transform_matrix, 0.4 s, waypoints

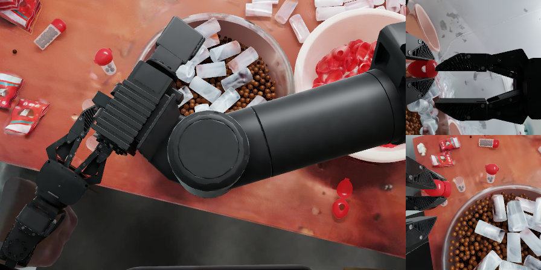R 349 145 196, 22 28 -93, -48 -81 -35, 42. L 374 175 177, 82 -56 15, -48 -80 -35, 27. Camera 149 -2 864, 27 4 -96, 2 -100 -3
right matrix: 0.851 -0.476 0.221 0.349 -0.523 -0.806 0.279 0.145 0.045 -0.353 -0.934 0.196; gripper: 0.042
left matrix: -0.319 -0.480 0.818 0.374 -0.217 -0.803 -0.556 0.175 0.923 -0.355 0.151 0.177; gripper: 0.027

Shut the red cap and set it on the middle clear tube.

right matrix: 0.851 -0.477 0.221 0.352 -0.524 -0.804 0.281 0.151 0.044 -0.355 -0.934 0.180; gripper: 0.044
left matrix: -0.317 -0.481 0.817 0.374 -0.219 -0.802 -0.556 0.174 0.923 -0.355 0.149 0.177; gripper: 0.020
